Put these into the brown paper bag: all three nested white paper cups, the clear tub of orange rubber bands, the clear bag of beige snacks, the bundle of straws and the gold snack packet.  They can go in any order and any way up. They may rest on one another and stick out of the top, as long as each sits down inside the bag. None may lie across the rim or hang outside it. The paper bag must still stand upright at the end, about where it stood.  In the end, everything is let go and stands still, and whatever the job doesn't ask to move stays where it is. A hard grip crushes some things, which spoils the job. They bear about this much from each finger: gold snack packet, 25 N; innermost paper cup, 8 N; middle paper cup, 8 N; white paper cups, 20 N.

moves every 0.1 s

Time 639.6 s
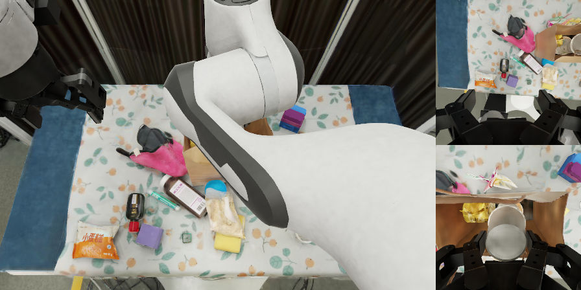C567 R505652327500600497600500508054e544555221 L442603304500600500600500507085e428552186

R500532495
R500532499498500500500
R500528499
R500523500
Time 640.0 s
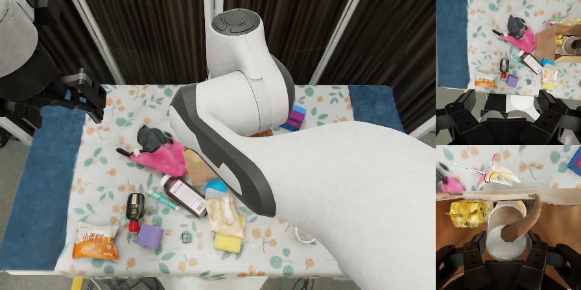C567 R505665326500600495600500508054e543557225 L442603304500600500600500507085e428552186

R500518500499500500500
R500513500
R500510501
R500509501
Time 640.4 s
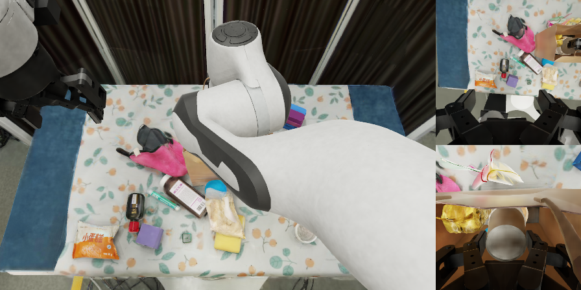C567 R505670326500600493600500508054e543558228 L442603304500600500600500507085e428552186

R501508500
R500508500
R500507500
R500507500
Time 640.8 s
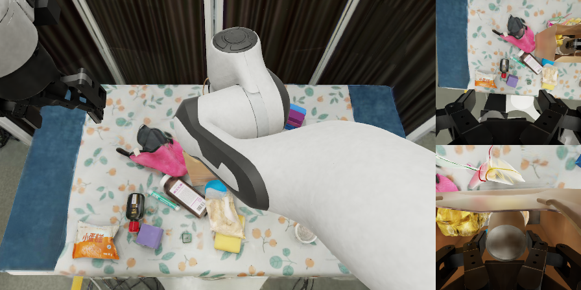C567 R505673326500600493600500508054e543558229 L442603304500600500600500507085e428552186

R500508501
R500505501
hold
hold
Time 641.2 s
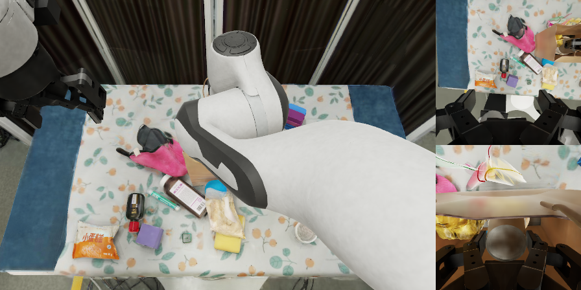C567 R505675326500600494600500508054e543559230 L442603304500600500600500507085e428552186

hold
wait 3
R500500499499500500510
R500500499499500500510
R500499500499500500507
